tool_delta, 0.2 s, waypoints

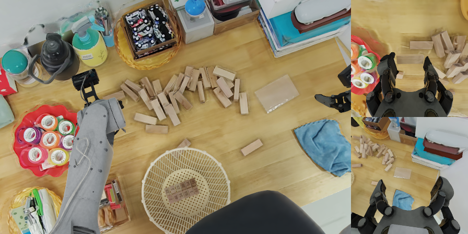R 402 1047 334, -52 56 65, 77 -2 63, 121. L -207 1224 305, -13 93 34, 93 0 37, 67. Camera 1275, 0 98 22, 100 0 0

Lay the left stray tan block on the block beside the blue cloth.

L504501493500501501487
